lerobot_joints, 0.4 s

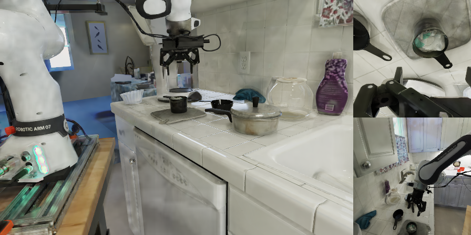R joints -9 -10 40 -143 44 143 -87, 412 300 178, 4 41 -91, -100 9 -1, 87. Camera 277 -643 274, 11 95 -28, 99 -13 -5
{"j1.pos": -9.0, "j2.pos": -9.6, "j3.pos": 39.9, "j4.pos": -143.1, "j5.pos": 43.9, "j6.pos": 143.2, "j7.pos": -87.3, "grip.pos": 99}

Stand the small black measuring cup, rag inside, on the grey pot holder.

{"j1.pos": -9.3, "j2.pos": -13.3, "j3.pos": 38.8, "j4.pos": -144.1, "j5.pos": 43.8, "j6.pos": 139.2, "j7.pos": -86.8, "grip.pos": 100}
